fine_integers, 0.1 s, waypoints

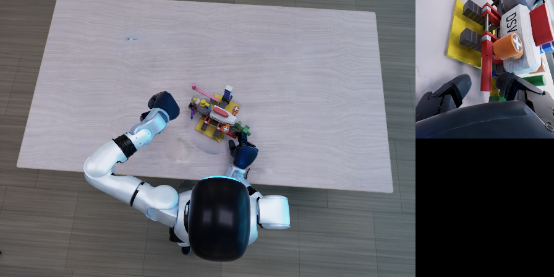R 261 -68 51, 77 37 -52, 63 -28 73, 31, tips -18 70 128, -17 109 126, -51 51 54. L 297 213 188, 9 65 -75, 62 -63 -47, 85, tips 11 33 126, 10 132 134, 43 43 56. Camera 31 27 996, 23 1 -97, 3 -100 0
26090,-6784,5112,18784,16846,13543,3096,-1772,6972,12794,-1666,10864,12577,-5129,5091,5354,29670,21339,18789,-23383,-7701,-4059,8466,1146,3254,12640,1029,13221,13424,4275,4252,5646

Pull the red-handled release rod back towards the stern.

26102,-7184,4912,18839,16763,13534,0,-1645,7516,12678,-1545,10434,12488,-5127,5091,5340,29691,21272,18814,-23393,-7807,-3962,9011,1091,3436,12679,1023,13186,13428,4274,4254,5634
